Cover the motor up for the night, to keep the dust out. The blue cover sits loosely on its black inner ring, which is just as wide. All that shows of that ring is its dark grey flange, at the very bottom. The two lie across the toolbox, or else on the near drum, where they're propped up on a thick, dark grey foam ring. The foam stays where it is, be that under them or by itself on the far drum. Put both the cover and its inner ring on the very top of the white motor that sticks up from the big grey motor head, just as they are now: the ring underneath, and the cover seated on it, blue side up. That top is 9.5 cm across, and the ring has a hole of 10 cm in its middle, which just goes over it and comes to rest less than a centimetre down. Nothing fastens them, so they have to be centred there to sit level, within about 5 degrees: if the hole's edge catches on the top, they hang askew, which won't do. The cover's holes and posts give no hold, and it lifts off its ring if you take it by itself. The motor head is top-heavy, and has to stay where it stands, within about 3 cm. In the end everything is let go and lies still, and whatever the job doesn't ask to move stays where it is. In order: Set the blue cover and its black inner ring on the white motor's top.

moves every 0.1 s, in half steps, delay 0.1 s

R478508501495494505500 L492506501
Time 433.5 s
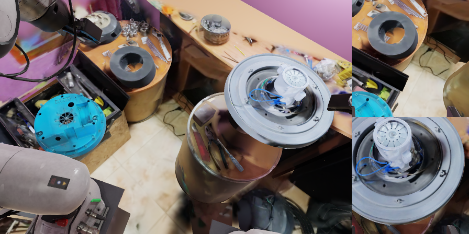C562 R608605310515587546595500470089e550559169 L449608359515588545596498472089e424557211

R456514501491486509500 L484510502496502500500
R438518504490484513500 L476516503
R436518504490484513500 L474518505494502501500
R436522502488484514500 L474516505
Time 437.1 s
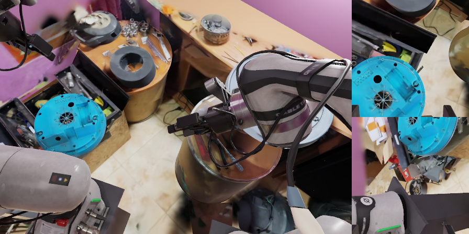C562 R508649311420559493556580522084e582531227 L410634364519596520593489466083e422538237

R461524509500500516500 L486510504496502500500
R454526504498500520500 L480514502496502500500
R442548505498498520500 L472518503494502501500
R459534509499498512500 L482512504
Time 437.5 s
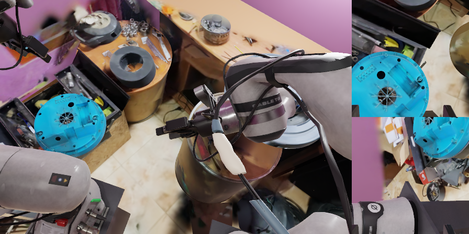C562 R499655311413548492546586522084e571531242 L406637364519597517593488465083e421536242

R463526511500502514500 L484510504496502498500
R459528511500504518500 L478514503
R446552507498502520500 L472518505494502499500
R459540507497500510500 L485512506
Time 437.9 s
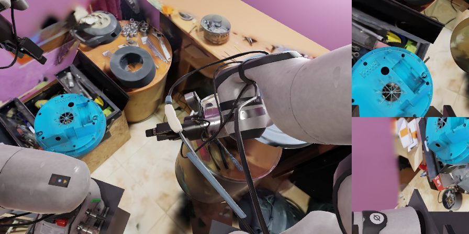C562 R490663313408537492535591521084e557535255 L401640364519597514593487465083e421535246

R463530513499502512500 L487510506496502500500
R461530515500506516500 L480512502496502500500
R451556510498506518500 L472518501496502498500
R463544509499504512500 L482512504
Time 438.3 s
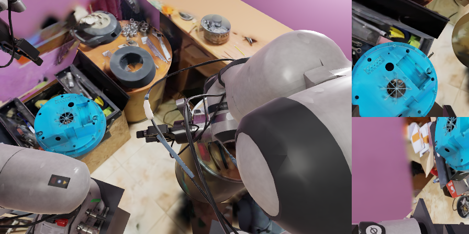C562 R482671314404528494526595518084e544543267 L397642365519598511592486464083e420533252

R466530516499506512500 L484512504496502498500
R466534518498510514500 L480514504
R455560513496508517500 L474518505494502501500
R467544508499504510500 L485510506
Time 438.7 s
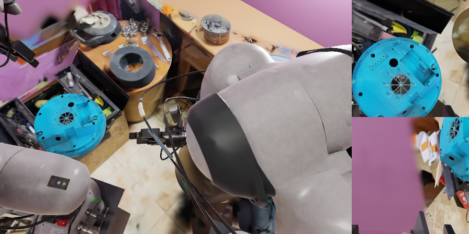C562 R474679317402518498517597516084e534554277 L393645365519598508592485464083e420532257

R470532518499508510500e490544537 L485510506496502498500
R468536520497512512500e495550539 L480514502
R460562517498512514500 L472518503494502499500
R471546512499508510500 L485512506
